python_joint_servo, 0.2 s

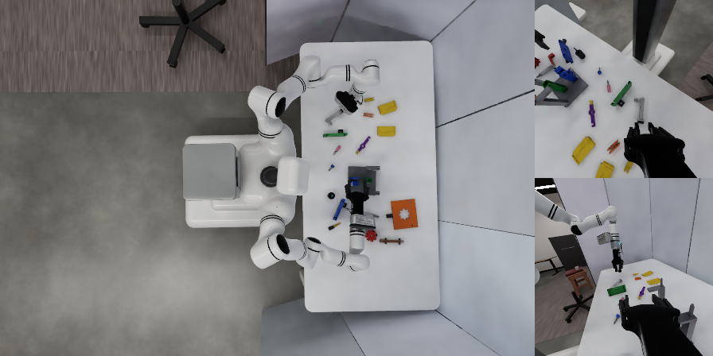R joints 40 120 -40 -33 -121 -94 73, 350 -25 146, 9 93 -35, 98 -16 -16, 58. L joints -36 -95 81 59 132 104 -40, 316 296 93, -13 -21 -97, -64 76 -8, 21. Camera -17 -50 2007, 0 3 -100, 100 -2 0
right.servo_j([0.690, 2.098, -0.705, -0.581, -2.116, -1.639, 1.282])
right.gripper.move(0.058)
left.servo_j([-0.621, -1.653, 1.411, 1.030, 2.301, 1.810, -0.700])
left.gripper.move(0.021)

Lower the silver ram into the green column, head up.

left.servo_j([-0.668, -1.708, 1.516, 0.920, 2.380, 1.708, -0.610])
left.gripper.move(0.020)
